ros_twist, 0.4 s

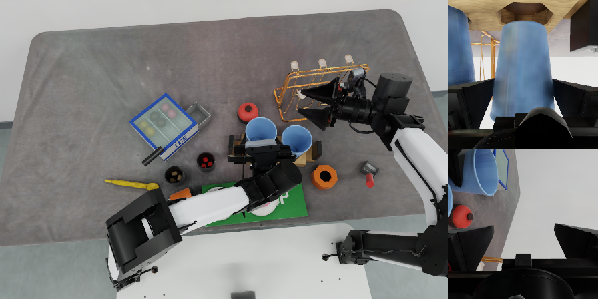R 353 -181 220, 38 91 -18, 9 16 98, 82. L 315 -80 111, 92 -7 -37, 8 100 -1, 75. Camera 35 33 796, 35 -2 -94, -8 -100 -1

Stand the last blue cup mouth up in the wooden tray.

right_twist: {linear: {x: 0.000, y: 0.000, z: 0.000}, angular: {x: 0.00, y: 0.00, z: 0.00}}
right_gripper: {position: 0.083}
left_twist: {linear: {x: -0.001, y: 0.002, z: -0.030}, angular: {x: -0.01, y: 0.02, z: 0.00}}
left_gripper: {position: 0.058}
